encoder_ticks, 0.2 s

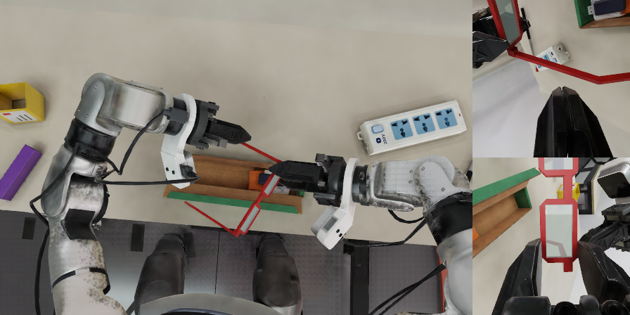R joints -113 -72 127 5 -11 -61 -24, 249 -57 177, 5 91 -41, 17 40 90, 27. L joints -68 38 -27 30 11 -77 -66, 293 3 177, 4 -80 -59, 28 58 -77, 0. Camera 132 -12 852, 19 3 -98, 14 -99 0
760,1229,3498,2106,1927,1352,1774,27,1278,2477,1745,2388,2174,1172,1295,0

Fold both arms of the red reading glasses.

760,1229,3498,2106,1927,1352,1775,15,1300,2408,1782,2367,2279,1205,1319,0
